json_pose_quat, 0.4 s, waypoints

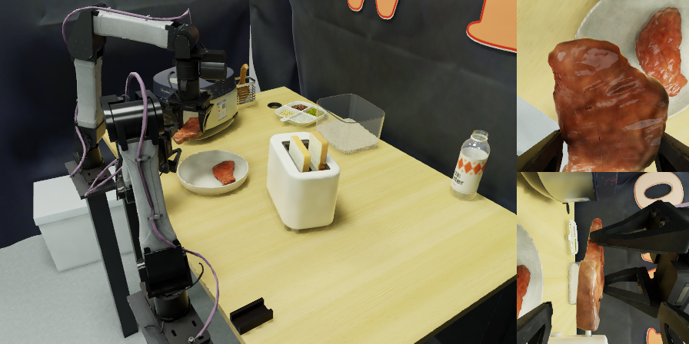R 190 85 166, 85 53 2, 0 -4 100, 73. L 253 126 167, -2 1 -100, 69 -72 -2, 62. Camera -150 -873 697, 44 72 -54, 85 -53 0
{"right": {"position": [0.190, 0.085, 0.166], "rotation": [0.335, 0.349, 0.608, 0.629], "gripper": 0.073}, "left": {"position": [0.253, 0.126, 0.167], "rotation": [0.009, -0.927, -0.375, 0.007], "gripper": 0.062}}

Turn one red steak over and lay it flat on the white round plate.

{"right": {"position": [0.203, 0.099, 0.156], "rotation": [0.335, 0.337, 0.624, 0.620], "gripper": 0.074}, "left": {"position": [0.255, 0.126, 0.169], "rotation": [0.007, -0.927, -0.375, 0.005], "gripper": 0.058}}
